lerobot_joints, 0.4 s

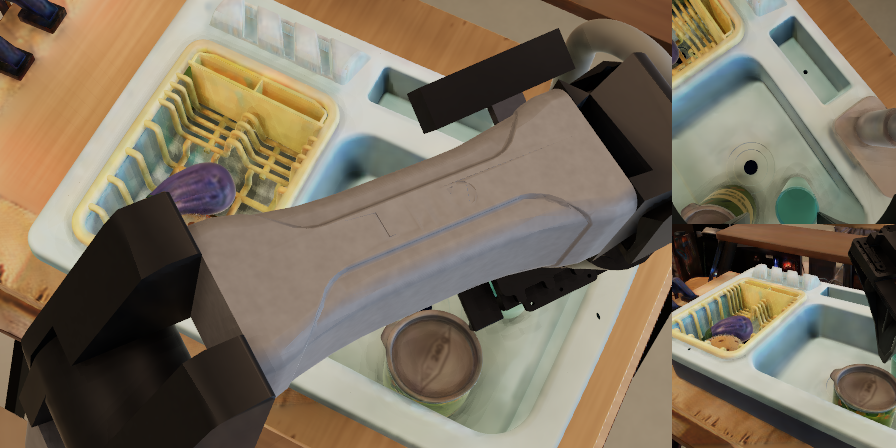R joints -35 116 103 -79 -25 -89, 331 -189 99, 22 36 -91, 81 -58 -3, 58. Camera 55 -202 791, 35 18 -92, 46 -89 0
{"j1.pos": -34.5, "j2.pos": 116.0, "j3.pos": 103.3, "j4.pos": -78.9, "j5.pos": -24.9, "j6.pos": -88.6, "grip.pos": 78}

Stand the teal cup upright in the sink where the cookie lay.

{"j1.pos": -32.5, "j2.pos": 108.8, "j3.pos": 103.1, "j4.pos": -81.8, "j5.pos": -25.6, "j6.pos": -82.0, "grip.pos": 86}
